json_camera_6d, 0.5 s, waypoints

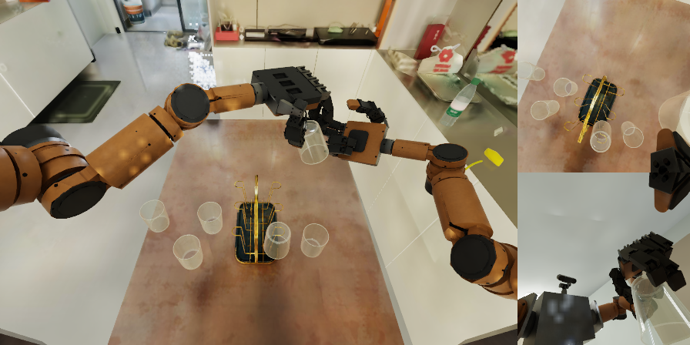R 229 -174 726, -60 -42 -69, 80 -38 -47, 105, tips -93 -59 160, -142 -170 150, -119 -192 146, -37 -90 42, -19 -109 36. L 118 -101 654, 6 73 68, 44 -63 64, 45, tips -95 66 155, -121 143 143, -78 142 150, -37 90 42, -19 109 34. Base. Head 0 49. Camera 799, 2 -67 -74
{"right": {"position": [0.229, -0.174, 0.726], "rotation": [0.066, 0.828, -0.558, 0.800, -0.378, -0.466], "gripper": 0.105, "thumb": [-0.093, -0.059, 0.160], "index": [-0.142, -0.170, 0.150], "middle": [-0.119, -0.192, 0.146], "ring": [-0.037, -0.090, 0.042], "little": [-0.019, -0.109, 0.036]}, "left": {"position": [0.118, -0.101, 0.654], "rotation": [-0.895, -0.264, 0.360, 0.443, -0.630, 0.639], "gripper": 0.045, "thumb": [-0.095, 0.066, 0.155], "index": [-0.121, 0.143, 0.143], "middle": [-0.078, 0.142, 0.150], "ring": [-0.037, 0.090, 0.042], "little": [-0.019, 0.109, 0.034]}, "base": [0.000, 0.000, 0.000], "head": [0.000, 0.848]}

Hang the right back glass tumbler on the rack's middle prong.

{"right": {"position": [0.229, -0.174, 0.727], "rotation": [0.066, 0.827, -0.558, 0.799, -0.378, -0.467], "gripper": 0.104, "thumb": [-0.092, -0.059, 0.160], "index": [-0.143, -0.171, 0.150], "middle": [-0.120, -0.192, 0.146], "ring": [-0.038, -0.091, 0.042], "little": [-0.019, -0.109, 0.036]}, "left": {"position": [0.053, 0.054, 0.708], "rotation": [-0.726, -0.673, 0.144, 0.558, -0.453, 0.695], "gripper": 0.041, "thumb": [-0.094, 0.067, 0.155], "index": [-0.121, 0.143, 0.143], "middle": [-0.079, 0.143, 0.150], "ring": [-0.037, 0.091, 0.043], "little": [-0.018, 0.109, 0.035]}, "base": [0.000, 0.000, 0.000], "head": [0.000, 0.847]}
